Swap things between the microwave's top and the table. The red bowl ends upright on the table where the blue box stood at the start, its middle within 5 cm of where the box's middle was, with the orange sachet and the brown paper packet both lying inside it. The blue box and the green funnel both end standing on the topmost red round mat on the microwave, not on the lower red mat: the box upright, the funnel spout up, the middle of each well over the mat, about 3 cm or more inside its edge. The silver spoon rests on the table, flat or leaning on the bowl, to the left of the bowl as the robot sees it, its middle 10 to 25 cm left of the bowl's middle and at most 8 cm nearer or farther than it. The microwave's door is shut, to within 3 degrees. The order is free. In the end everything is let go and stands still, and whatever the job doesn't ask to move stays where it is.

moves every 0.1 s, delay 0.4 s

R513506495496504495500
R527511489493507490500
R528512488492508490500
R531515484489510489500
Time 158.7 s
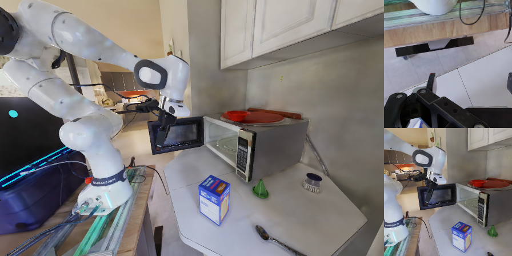C516 R463556375469594513501487599089e370456361

R535516482488511488500
R531514483489510489500
R533515482488511489500
R536516481488512487500
R531514483489510489500
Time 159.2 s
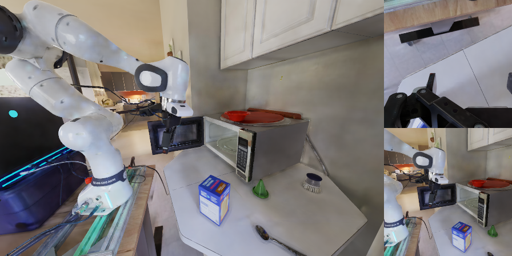C516 R473560373481598509507492599089e371455363

R532516483489510489500
R535516482488511488500
R531514484489510489500
R533516483489511489500
R536517482489512487500
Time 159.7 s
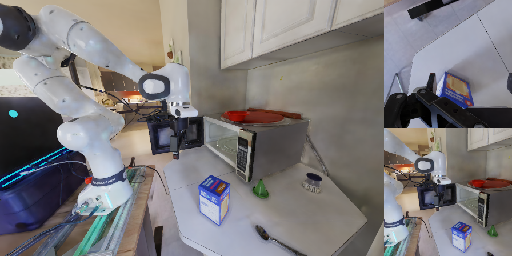C516 R486565367498600498520502598089e376453367

R532515484490510489500
R530516486491510490500
R530515487491509490500
R531514487491509490500
R531513487492509490500
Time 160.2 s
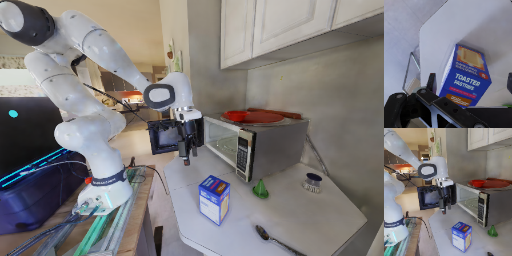C516 R499570361514598484533510594089e385450372

R531512488493509491500
R531510489493509491500
R531509490494508491500
R531509492494508491500
R530509492495507492500
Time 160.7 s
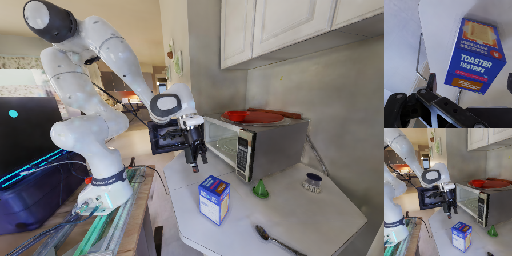C516 R509575356525592471545515588089e397448377

R528508494496506493500
R525506495497505494500
R519504496498504495500
R516502496498504496500
R514501495497504496500
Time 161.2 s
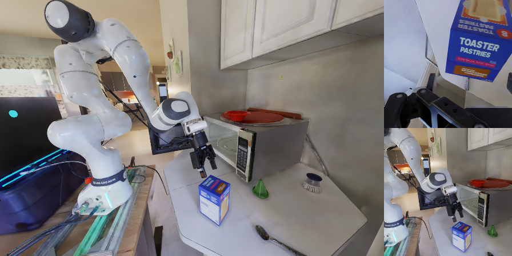C516 R517579352532586460554518582089e409448378

R514501495496504496500
R515501494496503496500
R515501494496503497500
R513501494497503497500
R511500496497502498500
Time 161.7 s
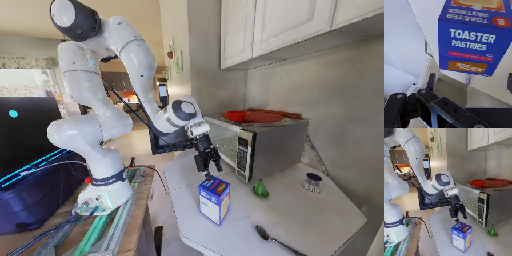C516 R522581351535584458558516580089e417448375

R508499497498501499500
R507498497
R506497497
R505497497
R505498497
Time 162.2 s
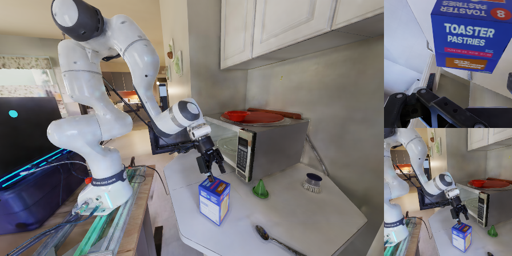C516 R524582351536582455561516578089e420448372

R505498497
R505498497
R505497497
R505497497
R504498497
R503498497
R503499498
R503499498
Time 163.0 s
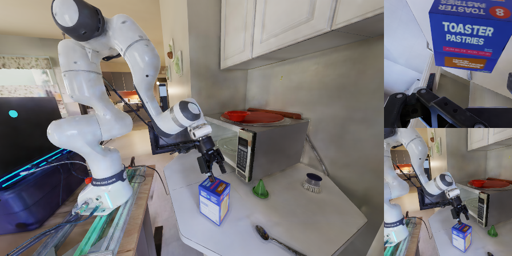C516 R525582350536582455561516578089e421448372

R503499498
R503499498
R503498498
R503498498
R502498498
R502499499
R502499499
R502499499
R502499499
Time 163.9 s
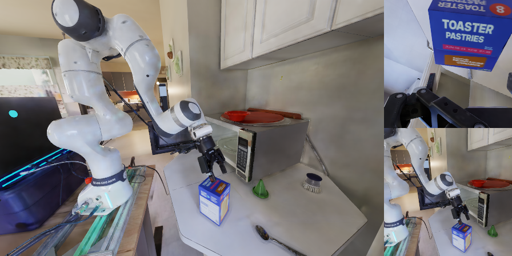C516 R526582350536581454561517577089e421449372

R501499498
R501499498
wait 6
R502508497500502500500
R503515494500504500500
R503516494500503500500
R505518496
R506517497
R506516498
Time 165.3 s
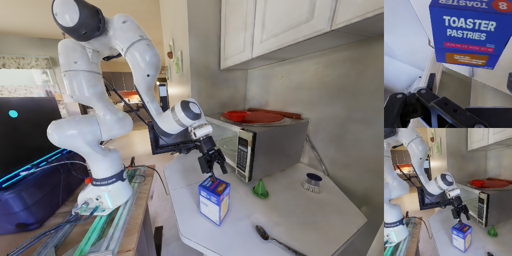C516 R526582349536580452562517576089e422449371

R504513499
R503511499
R502509499
R499506498
R497504497
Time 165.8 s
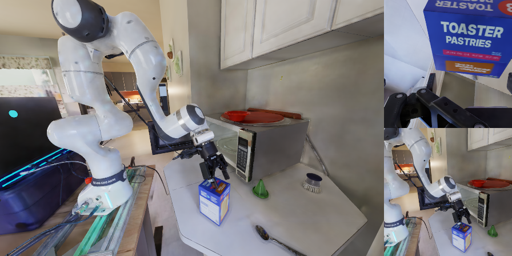C516 R528587347535580451564517575089e428450365

R495502495
R493501493
R493501494
R493501496
R493501499
